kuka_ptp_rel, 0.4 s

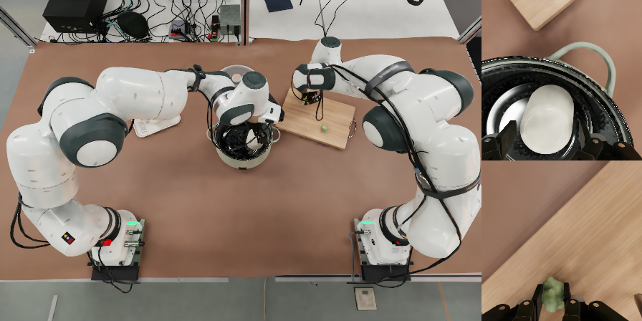R joints 47 39 -26 -106 26 139 68, 588 -280 38, 0 1 -100, -89 -46 0, 28. L joints -40 32 -18 -103 11 136 -3, 367 -28 116, -1 -6 -100, -87 -50 4, 75. Camera -89 25 1037, 35 1 -94, 0 -100 -1

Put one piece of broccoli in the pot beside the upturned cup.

R: PTP_REL {A1 3.53, A2 -5.36, A3 -3.25, A4 0.31, A5 -4.92, A6 -6.46, A7 1.63}
R: GRIP(0.4)
L: PTP_REL {A1 -0.92, A2 -6.13, A3 -1.29, A4 2.01, A5 1.74, A6 -12.10, A7 3.51}
L: GRIP(74.5)
